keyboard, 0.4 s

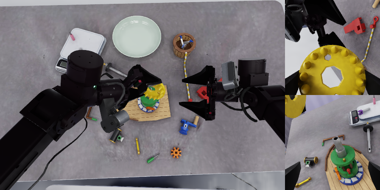R 125 563 198, -95 30 11, 21 33 92, 87. L 17 480 182, 84 47 26, -46 88 -8, 76. Camera 748, 0 95 32, 100 0 0

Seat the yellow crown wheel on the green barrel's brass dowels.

R> a8 f38 w7 i14 q4 j2 L> d1 f29 w15 k26 q12 j5 x40
